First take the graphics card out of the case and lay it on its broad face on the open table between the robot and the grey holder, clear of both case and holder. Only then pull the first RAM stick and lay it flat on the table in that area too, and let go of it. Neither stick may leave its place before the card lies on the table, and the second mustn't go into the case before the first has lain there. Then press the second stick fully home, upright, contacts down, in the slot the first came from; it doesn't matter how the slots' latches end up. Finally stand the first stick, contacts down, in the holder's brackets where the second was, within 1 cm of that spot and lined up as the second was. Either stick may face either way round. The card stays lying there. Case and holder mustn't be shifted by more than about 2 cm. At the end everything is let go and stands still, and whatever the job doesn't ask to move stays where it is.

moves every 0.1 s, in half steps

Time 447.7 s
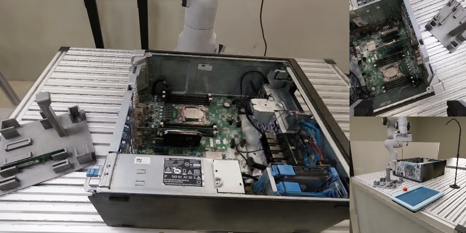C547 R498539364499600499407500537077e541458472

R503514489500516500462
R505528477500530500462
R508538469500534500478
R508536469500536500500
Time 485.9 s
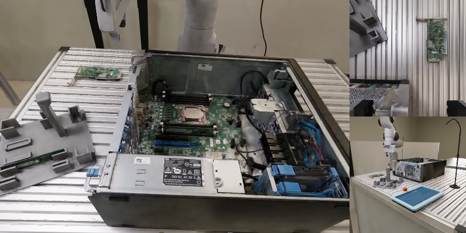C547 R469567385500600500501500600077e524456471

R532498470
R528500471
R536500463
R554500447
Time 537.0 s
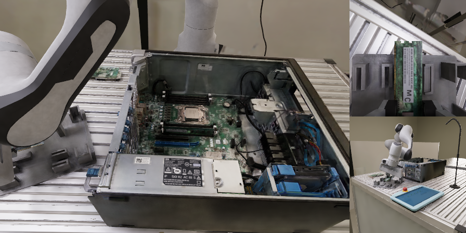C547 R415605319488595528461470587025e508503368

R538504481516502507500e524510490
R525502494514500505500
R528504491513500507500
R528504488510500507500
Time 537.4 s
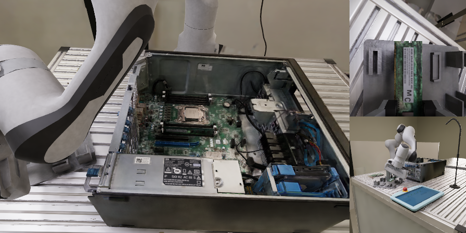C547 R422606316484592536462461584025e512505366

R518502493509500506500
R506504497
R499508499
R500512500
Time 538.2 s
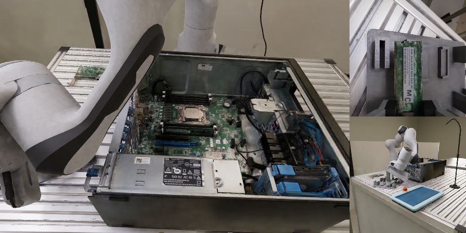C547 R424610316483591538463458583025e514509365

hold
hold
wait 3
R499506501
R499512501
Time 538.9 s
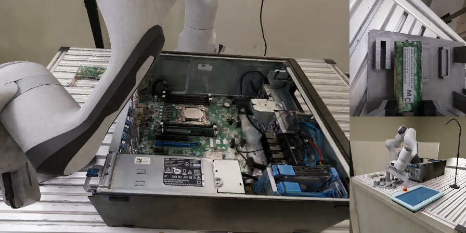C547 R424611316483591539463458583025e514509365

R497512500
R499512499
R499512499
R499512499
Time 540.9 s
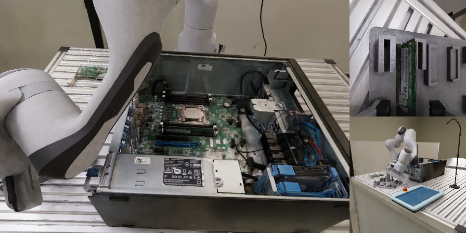C547 R424614315485593534462463585040e513510365

R501506499471500486500
R501506499473500488500
R506510494473500488500
R506510494473498488500
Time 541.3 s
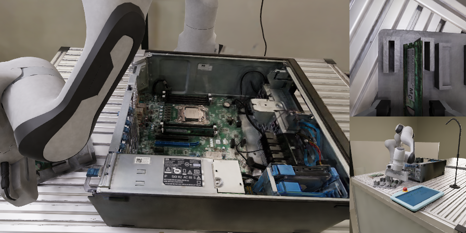C547 R424615313494599515460484590040e508503368

R503508497473498488500
R503506497473500488500
R503506500483500492500
R501504501
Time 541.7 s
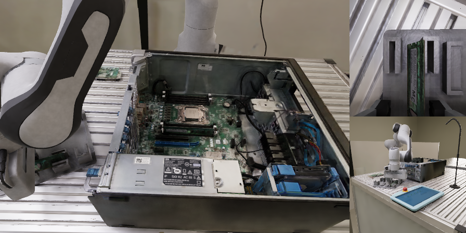C547 R424616313501600500459500591040e503500371

R503502500
hold
hold
hold
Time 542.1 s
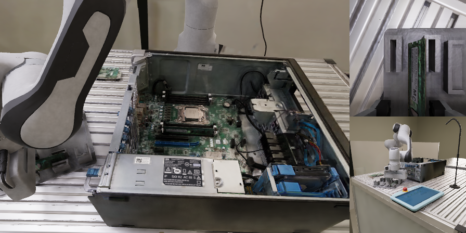C547 R425616313501600500459500591040e504500371

hold
hold
hold
R500500500501500501460
R500500500500500500460
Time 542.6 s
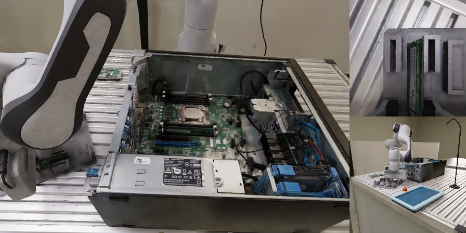C547 R425616313500600500459500591014e504500371

R500500500500500500476
hold
hold
hold
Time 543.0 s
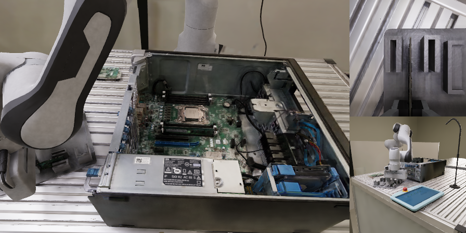C547 R425616313500600500459500591003e504499371

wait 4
R500486500
R500470500
R501458499
R503454500
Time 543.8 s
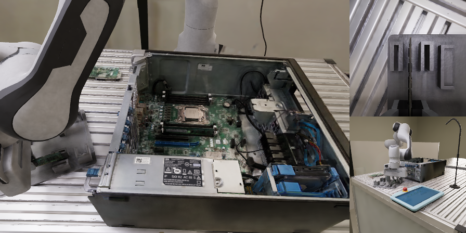C547 R424611313501600500459501591003e504497372

R502472510503502497497
R499486516
R495492517503500494497
R497492509
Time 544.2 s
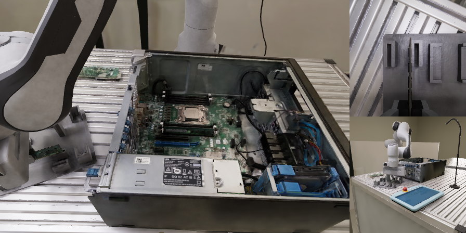C547 R424609316503600502459500591003e504495373

R497494509501500496497
R497498509501502496497
R497500511
R496498504500500497497
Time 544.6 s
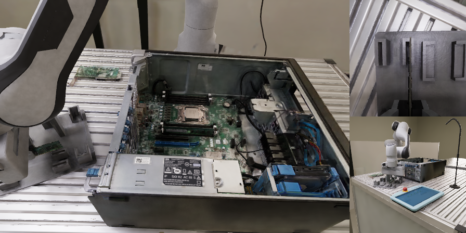C547 R423609318506600503460500592003e503494374

hold
R500496497
R500496497
hold
hold
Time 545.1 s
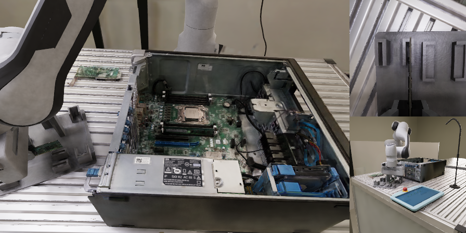C547 R423608318507600503460500591003e503494374

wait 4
R501504499
R501508499
R501512499
R499514499
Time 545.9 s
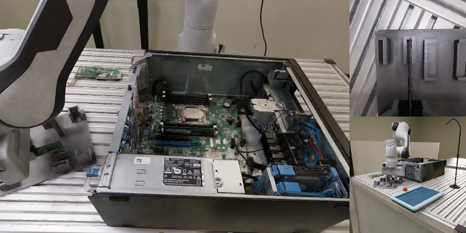C547 R424610318507600503460500592003e503495374

R493510496
R489506495
R491506497499500504497
R497508500497500506497
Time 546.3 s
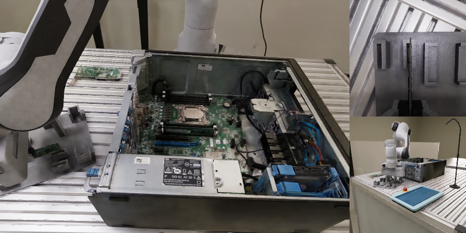C547 R422611317505600502460500592003e502496373

R501510499496500510497
R503510500496500510497
R501508501497500506497
R501504501
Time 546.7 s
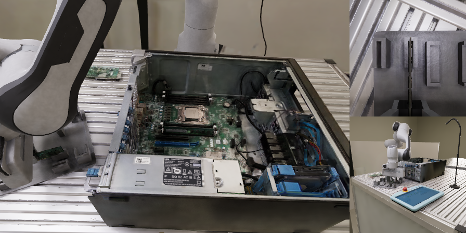C547 R423612317500600500460500592003e504496373

R500506500
R500510500
R500516500
R500500500
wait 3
R500496500
R500490500
R500492500
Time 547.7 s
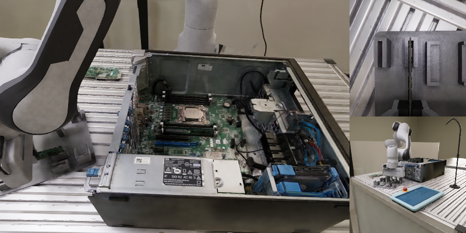C547 R423612317501600500460501592003e504496373

R500496500
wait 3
R497502503
R494502503
R496506501
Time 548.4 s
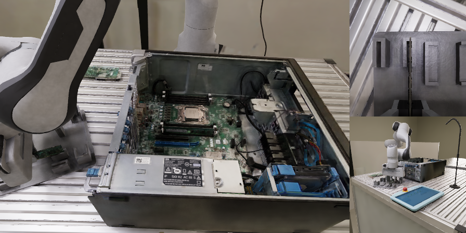C547 R423612318500600500460500592003e504495373

R499512499
R497514497
R497516497
R497514497
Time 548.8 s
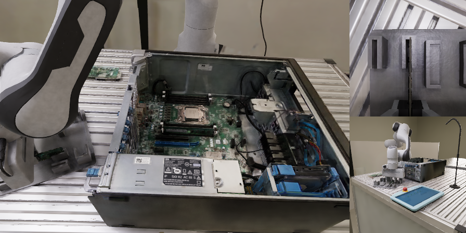C547 R423614318500600501460500592003e504497372

R499512499
R499512496
R499514496
R497512497
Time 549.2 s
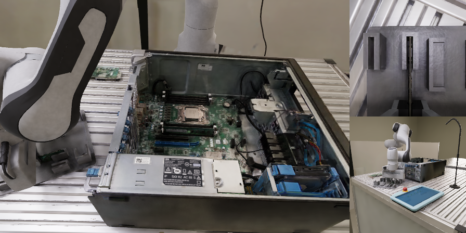C547 R423616317500600501460500592003e503498372

R499514499
R499520499
R500500500
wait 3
R500500500500500500540
R500500500500500500540
R500500500500500500538
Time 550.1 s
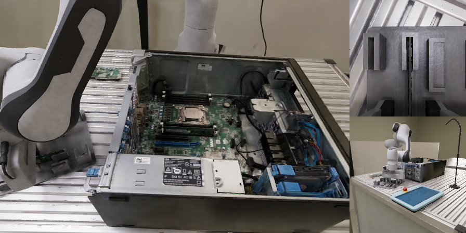C547 R423616317500600500460500592040e503498372

R500500500500500500517
hold
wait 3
R500476500
R500450500
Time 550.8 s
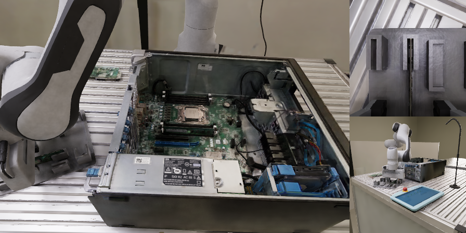C547 R423614317500600500460500592049e503497372

R494420497
R489412497
R483412495
R483412495
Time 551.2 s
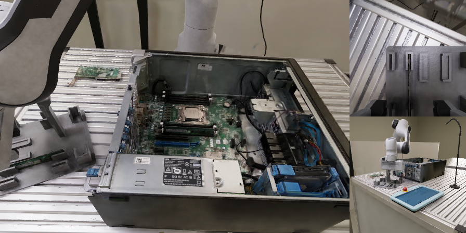C547 R420595316500600500460500592049e505489376

R491448494
R500486497
R501514501
R500506500
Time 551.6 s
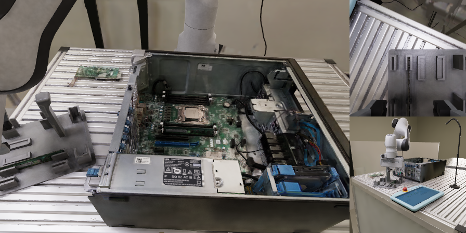C547 R419592316500600501460500592049e506487378

hold
hold
hold
hold
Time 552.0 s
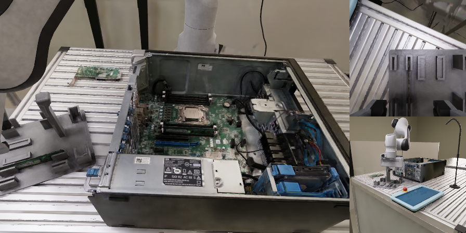C547 R419591316500600500460500592049e506487378

hold
hold
hold
hold
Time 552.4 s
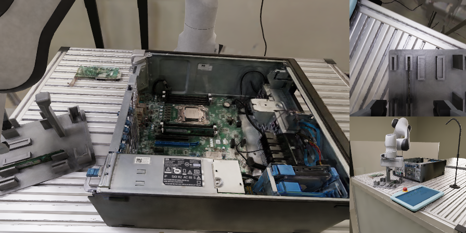C547 R419591316500600500460500592049e506487378

hold
hold
hold
hold
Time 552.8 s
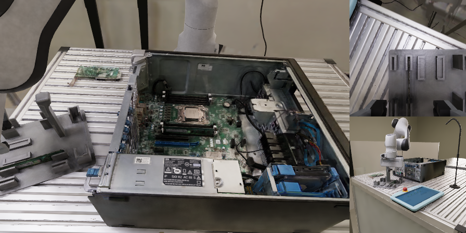C547 R419591316500600500460500592049e506487378

hold
hold
hold
hold
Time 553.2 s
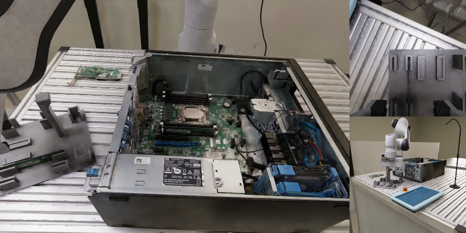C547 R419591316500600500460500592049e506487378

done
